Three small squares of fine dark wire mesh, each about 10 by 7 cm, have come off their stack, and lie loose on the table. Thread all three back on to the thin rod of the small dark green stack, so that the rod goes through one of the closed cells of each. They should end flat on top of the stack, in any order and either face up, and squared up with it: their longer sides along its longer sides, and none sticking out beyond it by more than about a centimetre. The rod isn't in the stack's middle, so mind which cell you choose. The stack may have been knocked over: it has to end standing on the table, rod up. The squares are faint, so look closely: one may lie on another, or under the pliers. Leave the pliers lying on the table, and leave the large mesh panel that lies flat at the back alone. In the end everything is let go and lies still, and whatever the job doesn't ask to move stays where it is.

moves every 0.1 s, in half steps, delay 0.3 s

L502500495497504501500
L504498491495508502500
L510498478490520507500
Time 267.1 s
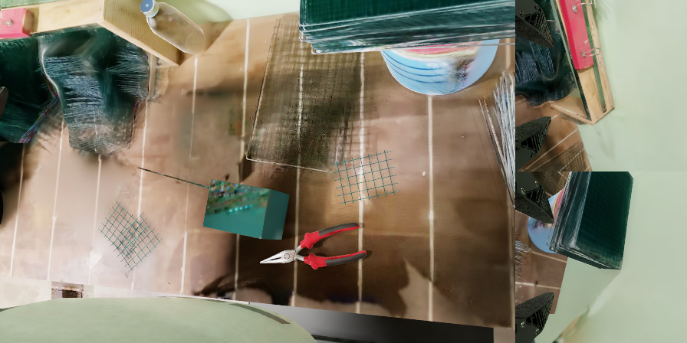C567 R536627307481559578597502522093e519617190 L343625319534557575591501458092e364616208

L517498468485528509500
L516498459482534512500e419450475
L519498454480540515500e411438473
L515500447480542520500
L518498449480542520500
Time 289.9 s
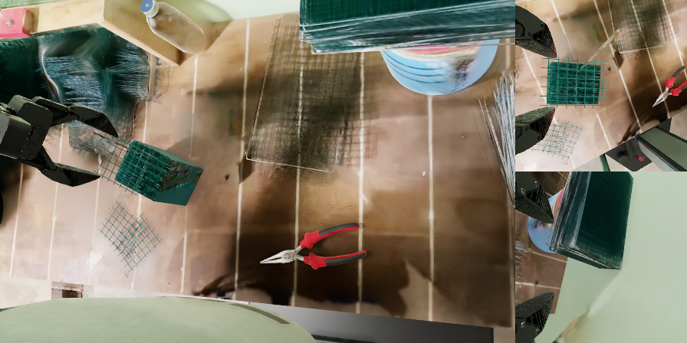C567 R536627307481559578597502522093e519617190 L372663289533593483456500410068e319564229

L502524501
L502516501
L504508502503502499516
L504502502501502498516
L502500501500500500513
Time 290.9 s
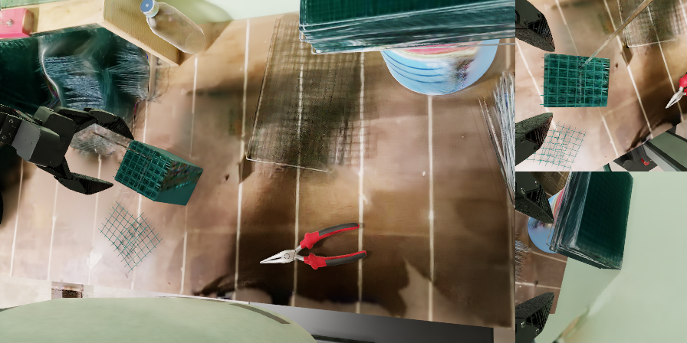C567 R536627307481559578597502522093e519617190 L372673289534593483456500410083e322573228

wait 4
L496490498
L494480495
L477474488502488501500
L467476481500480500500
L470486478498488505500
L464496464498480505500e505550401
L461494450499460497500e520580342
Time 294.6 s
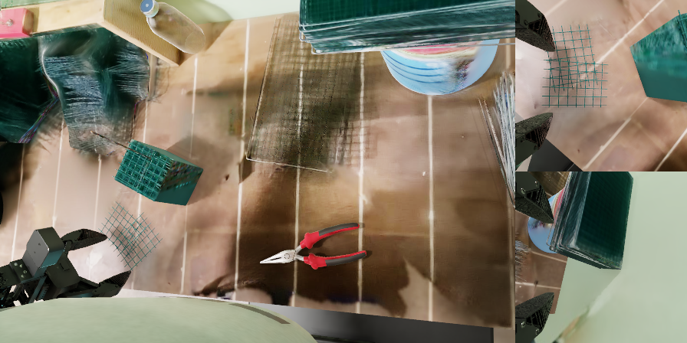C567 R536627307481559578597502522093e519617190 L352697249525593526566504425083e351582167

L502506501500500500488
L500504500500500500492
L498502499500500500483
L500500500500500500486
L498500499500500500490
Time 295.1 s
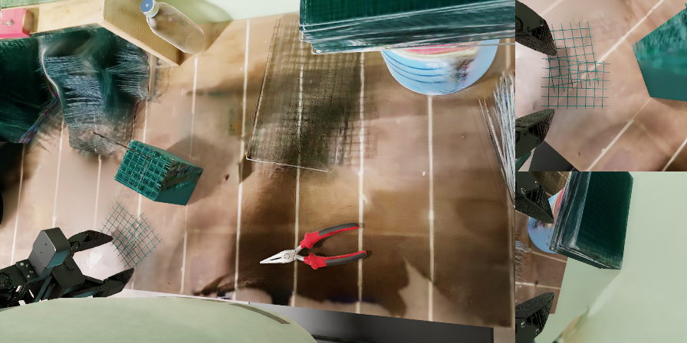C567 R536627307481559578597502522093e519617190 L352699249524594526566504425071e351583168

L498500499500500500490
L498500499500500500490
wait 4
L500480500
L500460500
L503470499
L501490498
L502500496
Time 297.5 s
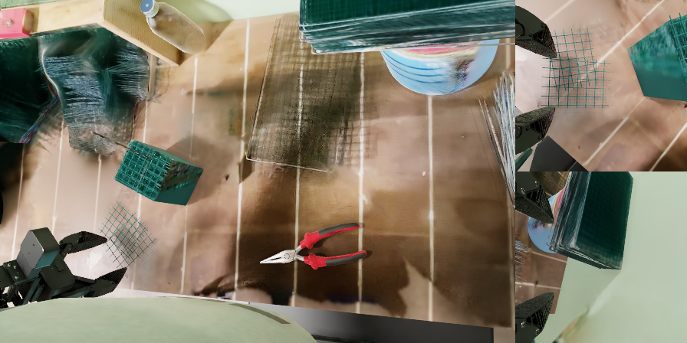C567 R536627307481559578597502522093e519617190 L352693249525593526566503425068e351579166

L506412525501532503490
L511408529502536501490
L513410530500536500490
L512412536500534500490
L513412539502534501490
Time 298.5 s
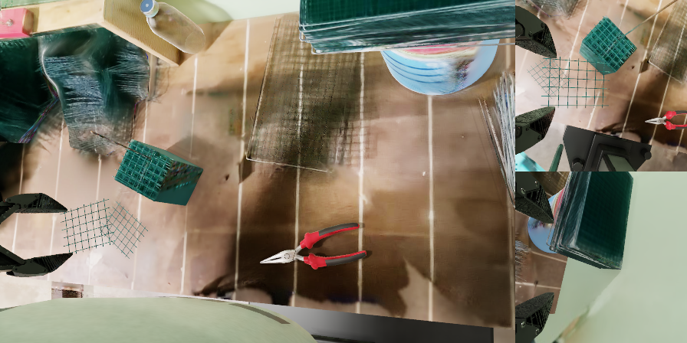C567 R536627307481559578597502522093e519617190 L360651260535593506516500401068e335564175

L529424561502536501490
L529432568504536502490
L532438571504534502490
L533452572501532503490
L536464575501532503490
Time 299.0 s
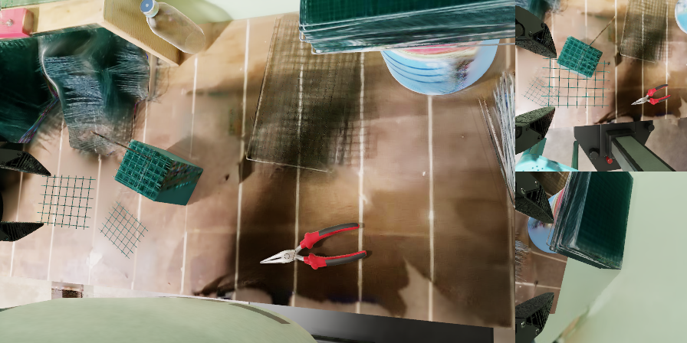C567 R536627307481559578597502522093e519617190 L367632273536593494484500401068e325563193

L531488562502528501490
L525504553502522501490
L514512533499514502490
L508512521499508502490
L505506509
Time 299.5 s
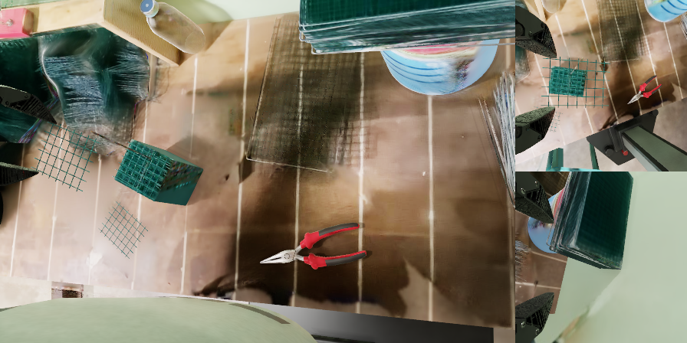C567 R536627307481559578597502522093e519617190 L376625288534593485460500408068e318557218

hold
hold
hold
L498506504
L497514503
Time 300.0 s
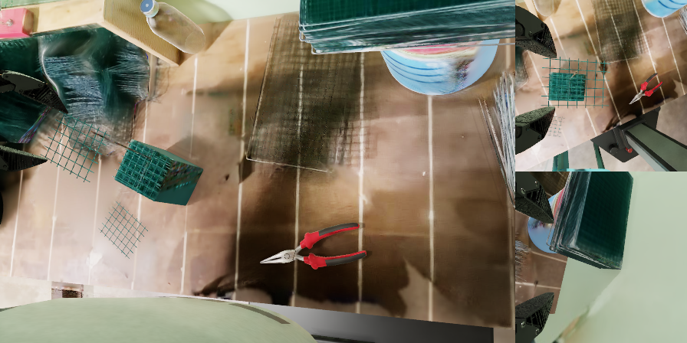C567 R536627307481559578597502522093e519617190 L377627291532593484457499410068e317554224

L496520500
L496524500
L496530500
L495536498
L493548497
L491558496
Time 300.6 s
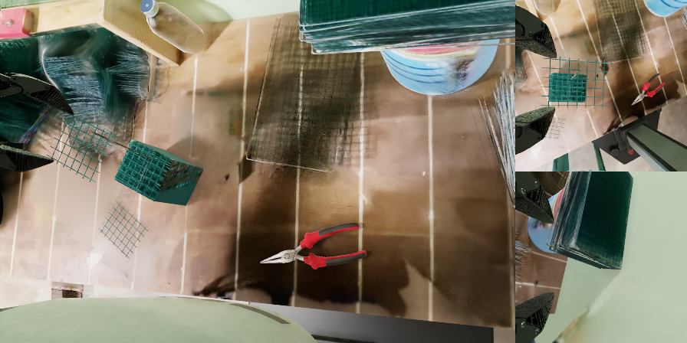C567 R536627307481559578597502522093e519617190 L376631291533593484457500410068e317554225

L490564493
L490566493
L490566493
L488566492
L488566492
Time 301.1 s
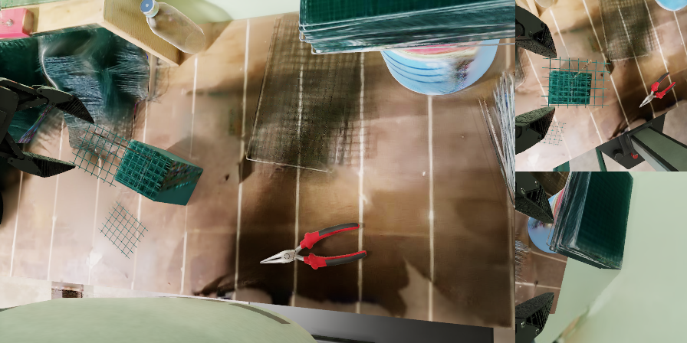C567 R536627307481559578597502522093e519617190 L375644291533593485457501410068e317554228

L488566492
L488566492
L488566492
L490554493
L492542494
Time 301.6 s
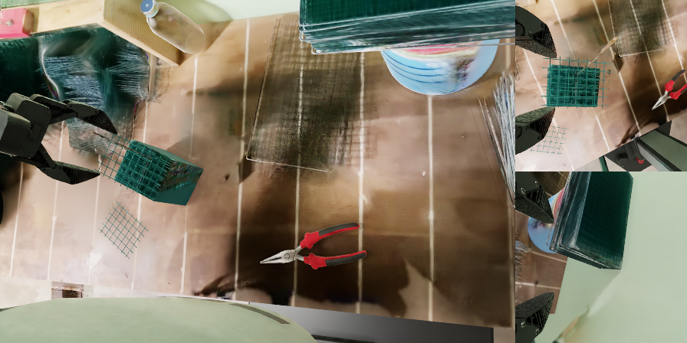C567 R536627307481559578597502522093e519617190 L373662290533593485457501410068e319552236

L497528497
L497520497
L499510497500502500516
L498504499502500501517
L500502500502500501513
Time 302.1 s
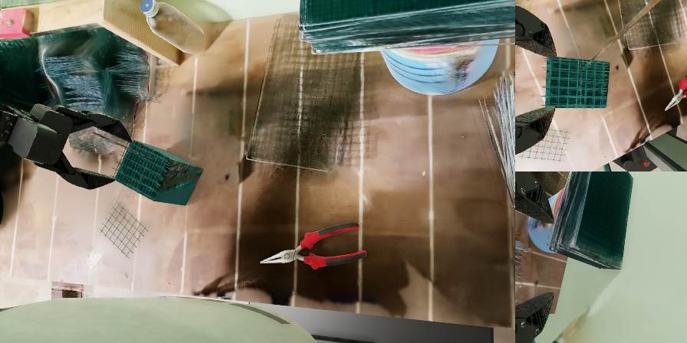C567 R536627307481559578597502522093e519617190 L371671290533593484457500410068e320552243

L500500500501500498506
hold
hold
hold
hold
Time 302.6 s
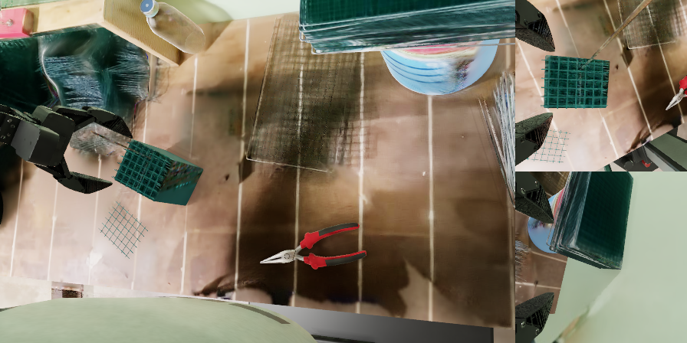C567 R536627307481559578597502522093e519617190 L371672290533593485456501410083e320552243

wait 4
L496492500
L491484500
L471484500500504500500
L457490498
L431512487501506503500
L420528473502510501500
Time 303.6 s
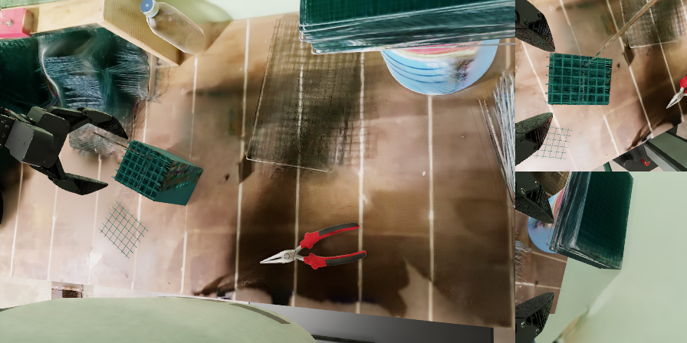C567 R536627307481559578597502522093e519617190 L370670289533593484456500410083e320553242

L419550451499510502500
L419566435497512501500
L439572426496514500500
L448574426497512503500
L470564434497512503500
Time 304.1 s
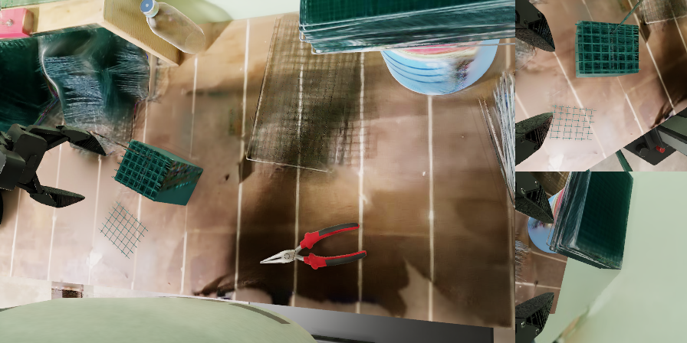C567 R536627307481559578597502522093e519617190 L351678280533593482447502415083e320554240

L479556444495510502500
L492538468497508501500
L493528481497506501500
L499514493
L499504497
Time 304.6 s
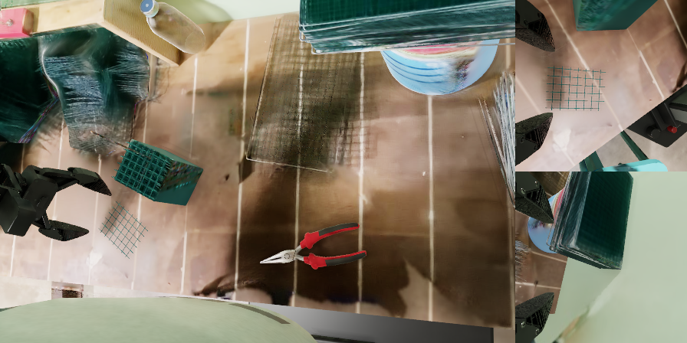C567 R536627307481559578597502522093e519617190 L344692267530593479441501419083e322557246

hold
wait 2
L502508501
L502516501
L500516500
L500512500
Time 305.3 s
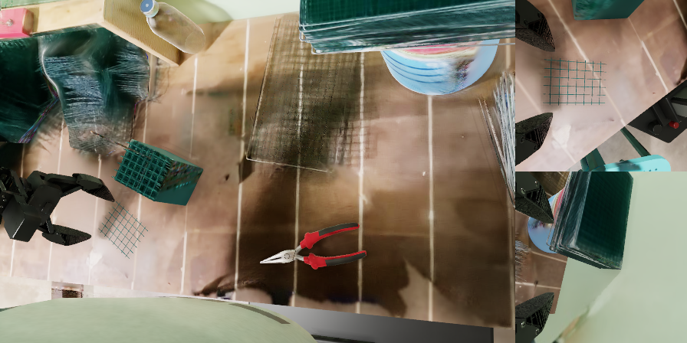C567 R536627307481559578597502522093e519617190 L343695265530593477440500420083e324559249

L501512503
L501512503
L502508501
L502506501500500500491
L501506503502500501491
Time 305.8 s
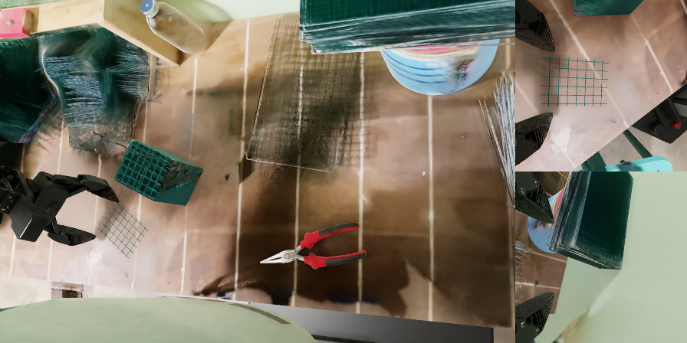C567 R536627307481559578597502522093e519617190 L343699265530593477440500420083e325561252

L501506503502500501488
L502504501500500500492
L502502501500500500483
L501500503500500500486
L502500501500500500490
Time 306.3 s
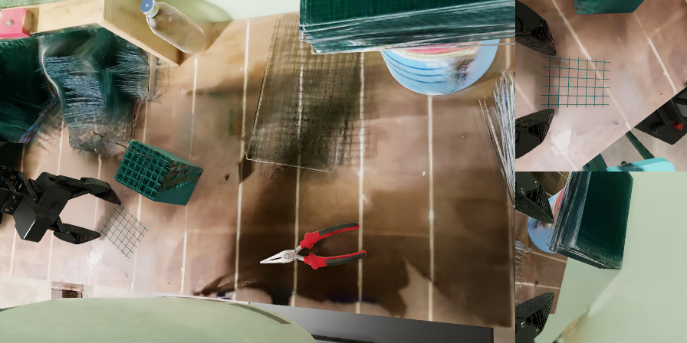C567 R536627307481559578597502522093e519617190 L343700265529593478440500420071e326562253

L502500501500500500490
L502500501500500500490
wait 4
L500488500
L500474500
L500444504500498500490
L503420508502494501490
L512396516504492500490
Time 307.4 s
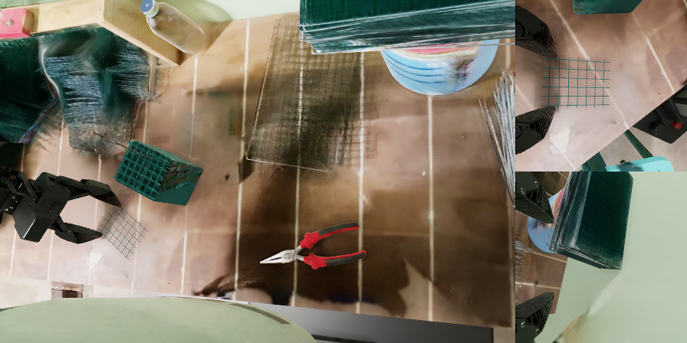C567 R536627307481559578597502522093e519617190 L343698265529593477440499420068e324560247

L521382522503492497490
L528376535507490494490
L527378536509490495490
L530380535508490497490
L534380537505492498490
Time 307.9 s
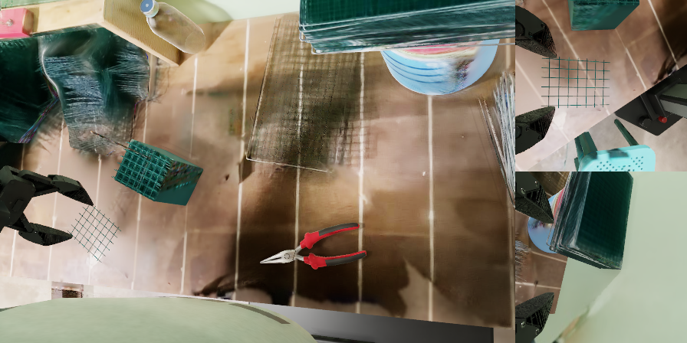C567 R536627307481559578597502522093e519617190 L345675265529593475443496418068e318556225

L539384540504492500490
L545388542504494500490
L556396547504494500490
L561404554504494500490e498500519
L569424555504496500490
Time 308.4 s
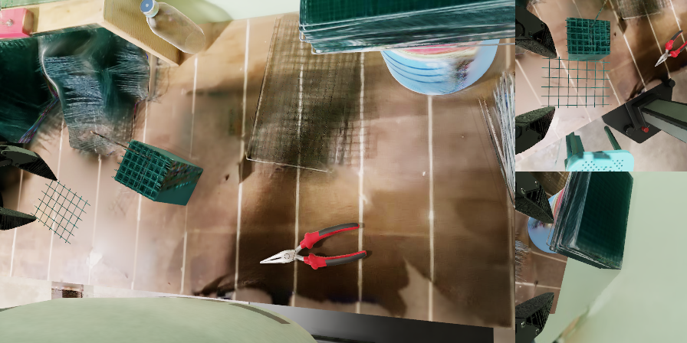C567 R536627307481559578597502522093e519617190 L355642273532592479450498413068e318557209

L573442561504496500490
L568470553
L558492546502500501490
L538506528
L523510517
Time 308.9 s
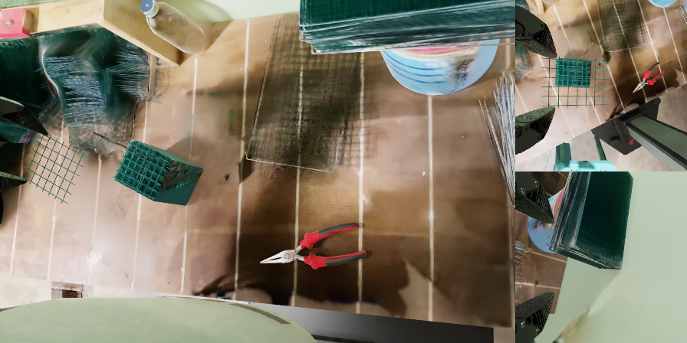C567 R536627307481559578597502522093e519617190 L371625287533593483456500410068e317556217

L509506509
L501502503
hold
hold
L499508502
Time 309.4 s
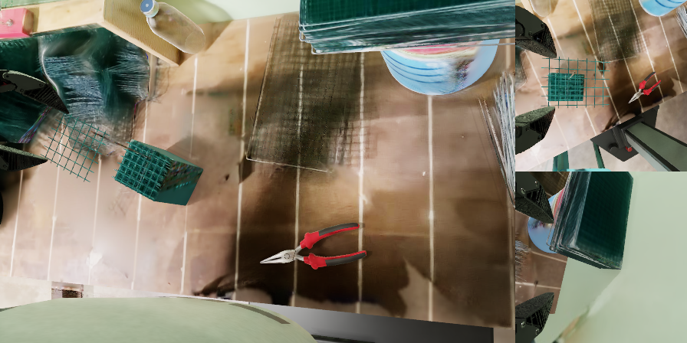C567 R536627307481559578597502522093e519617190 L377627291533593483455500410068e317553225

L497514503
L496520500
L496524500
L496528500
L496530500
L495542498
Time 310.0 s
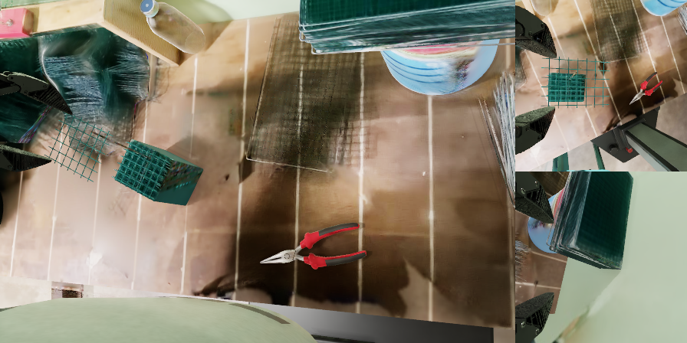C567 R536627307481559578597502522093e519617190 L377630291533593483456500410068e317553226

L493554497
L490564493
L490566493
L490568493
L490568493
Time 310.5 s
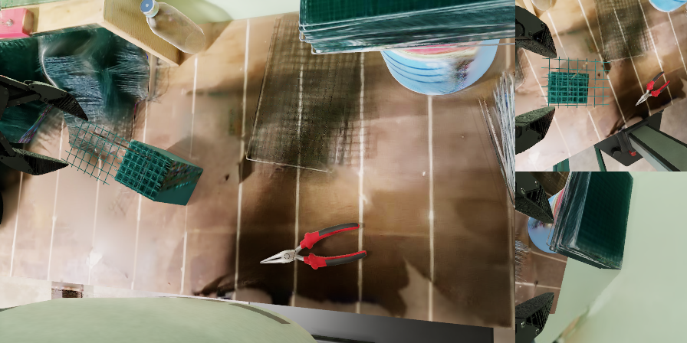C567 R536627307481559578597502522093e519617190 L376640291534593484456500410068e317553228

L488568492
L488566492
L488566492
L488566492
L490556493
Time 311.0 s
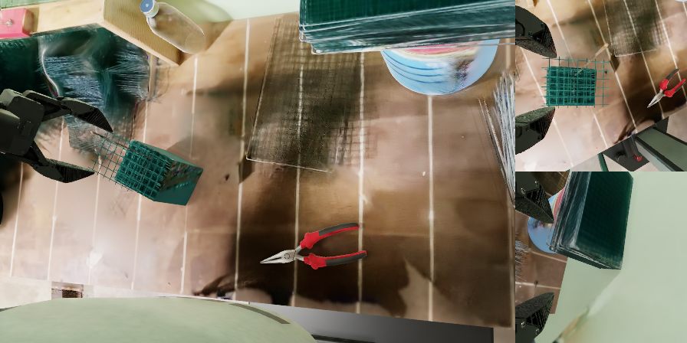C567 R536627307481559578597502522093e519617190 L373658290534593484456501410068e318553235

L494546495
L497530497
L497520497
L499510497501500498516
L499504497501500498516
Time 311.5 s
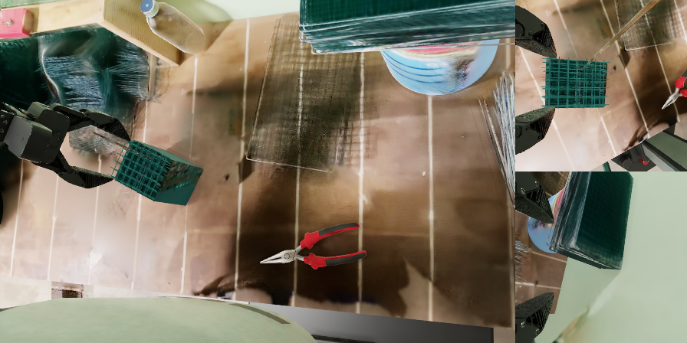C567 R536627307481559578597502522093e519617190 L372670289533593483456500410068e320553242

L498502499500498500513
L497502501500498500506
hold
hold
hold
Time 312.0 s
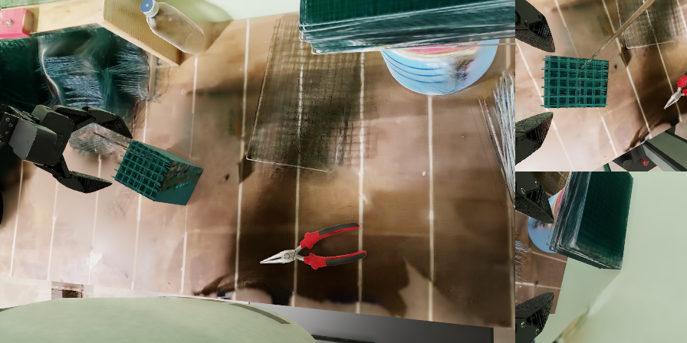C567 R536627307481559578597502522093e519617190 L372671289534593484456500410083e320553243

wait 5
L497488501
L497478501
L485458513
L473444521
L464444527
L464450527
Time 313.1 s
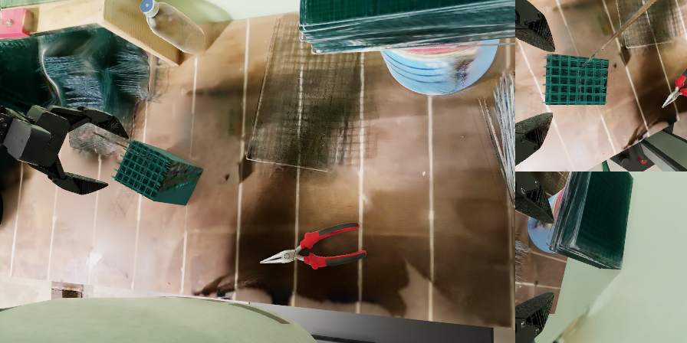C567 R536627307481559578597502522093e519617190 L370667289534592482456499410083e320553240

L473464521
L484476517
L492488507
L498494505
L499496502
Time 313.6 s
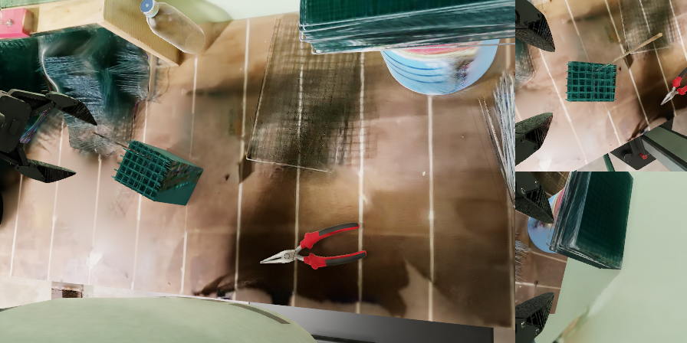C567 R536627307481559578597502522093e519617190 L363657293534592483456500410083e318553235

L500496504
L500498504
L501498503
L501498503
L501498503
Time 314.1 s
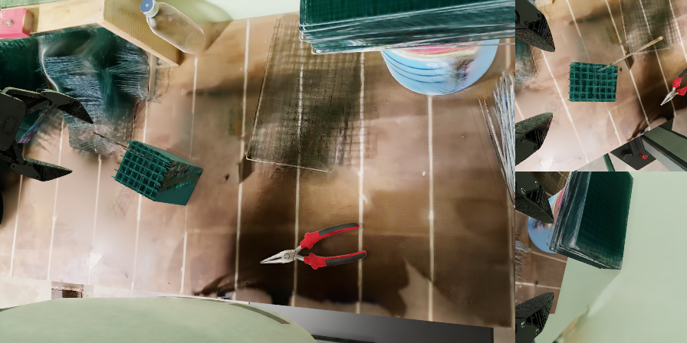C567 R536627307481559578597502522093e519617190 L363657293534592484457500410083e318553234

L501498503
L501498503
L501498503
L501498503
hold
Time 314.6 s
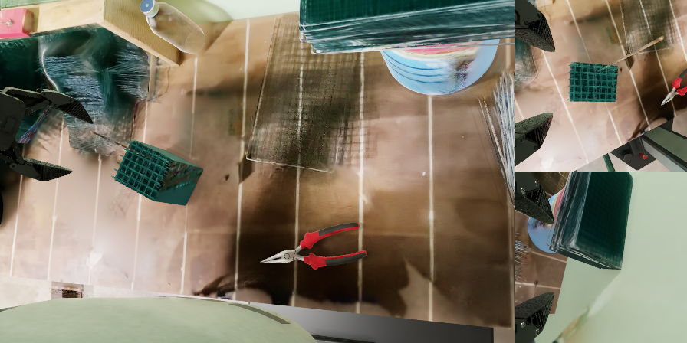C567 R536627307481559578597502522093e519617190 L363657293534592484457500410083e318553234

hold
hold
hold
hold
hold
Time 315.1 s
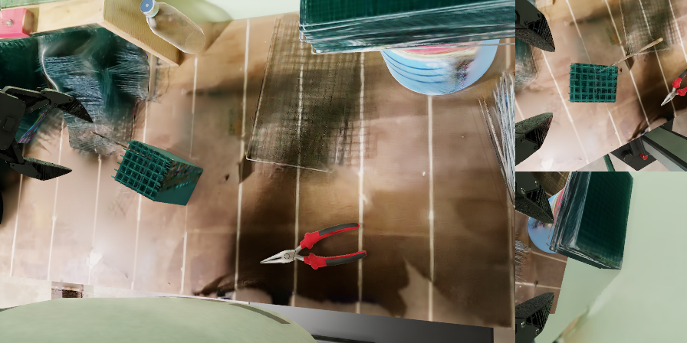C567 R536627307481559578597502522093e519617190 L363657294534593484457500410083e318553234

done
